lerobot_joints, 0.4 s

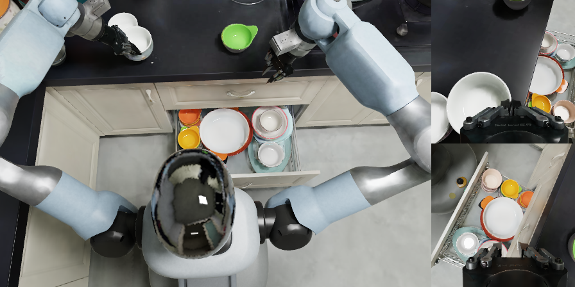R joints -87 -40 79 95 45 -7 -84, 434 -208 870, 8 23 -97, 89 42 17, 28. L joints 88 56 -54 -80 -85 24 62, 553 194 853, 19 -43 -88, -94 -34 -4, 4. Camera -28 -30 1645, 31 -2 -95, -4 -100 0
{"right_j1.pos": -87.4, "right_j2.pos": -40.2, "right_j3.pos": 78.5, "right_j4.pos": 95.4, "right_j5.pos": 44.6, "right_j6.pos": -7.5, "right_j7.pos": -83.5, "right_grip.pos": 27, "left_j1.pos": 88.0, "left_j2.pos": 56.3, "left_j3.pos": -54.3, "left_j4.pos": -79.6, "left_j5.pos": -85.0, "left_j6.pos": 23.9, "left_j7.pos": 62.4, "left_grip.pos": 4}

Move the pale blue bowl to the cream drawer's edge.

{"right_j1.pos": -87.4, "right_j2.pos": -40.2, "right_j3.pos": 78.5, "right_j4.pos": 95.4, "right_j5.pos": 44.6, "right_j6.pos": -7.5, "right_j7.pos": -83.5, "right_grip.pos": 29, "left_j1.pos": 91.4, "left_j2.pos": 63.2, "left_j3.pos": -60.5, "left_j4.pos": -80.3, "left_j5.pos": -87.8, "left_j6.pos": 22.1, "left_j7.pos": 61.7, "left_grip.pos": 0}
